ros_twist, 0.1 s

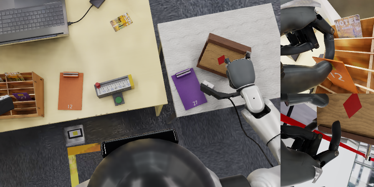R 376 -404 127, 53 -14 -83, 85 9 53, 26, tips 47 112 104, 42 140 122, 16 103 60, 2 115 66, -20 114 63. L 411 466 148, -4 -3 -100, -99 12 3, 0, tips 58 -132 90, 44 -135 104, 21 -111 51, 1 -118 56, -19 -119 55. Camera 153 -28 1260, 16 -3 -99, -19 -98 0

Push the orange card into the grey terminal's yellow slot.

right_twist: {linear: {x: 0.033, y: 0.296, z: -0.043}, angular: {x: 1.23, y: 0.18, z: -0.04}}
right_gripper: {position: 0.024}
right_thumb: {thumb_x: 0.000, thumb_y: 0.000, thumb_z: 0.000}
right_index: {index_x: 0.000, index_y: 0.000, index_z: 0.000}
right_middle: {middle_x: 0.000, middle_y: 0.000, middle_z: 0.000}
right_ring: {ring_x: 0.000, ring_y: 0.000, ring_z: 0.000}
right_little: {little_x: 0.000, little_y: 0.000, little_z: 0.000}
left_twist: {linear: {x: -0.007, y: -0.025, z: 0.125}, angular: {x: -0.06, y: 0.02, z: -0.05}}
left_gripper: {position: 0.000}
left_thumb: {thumb_x: 0.000, thumb_y: 0.000, thumb_z: 0.000}
left_index: {index_x: 0.000, index_y: 0.000, index_z: 0.000}
left_middle: {middle_x: 0.000, middle_y: 0.000, middle_z: 0.000}
left_ring: {ring_x: 0.000, ring_y: 0.000, ring_z: 0.000}
left_little: {little_x: 0.000, little_y: 0.000, little_z: 0.000}
